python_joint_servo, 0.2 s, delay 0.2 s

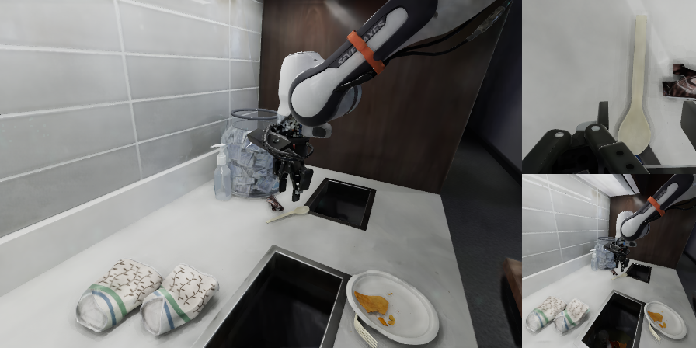R joints -4 31 -2 -105 1 137 110, 642 -67 77, -1 -1 -100, 90 -44 0, 57. Camera 395 498 399, 47 -79 -40, -85 -53 5
arm.servo_j([-0.067, 0.544, -0.033, -1.836, 0.010, 2.390, 1.924])
arm.gripper.move(0.057)

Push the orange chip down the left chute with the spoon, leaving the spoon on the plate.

arm.servo_j([-0.076, 0.619, -0.031, -1.832, 0.023, 2.466, 1.919])
arm.gripper.move(0.023)
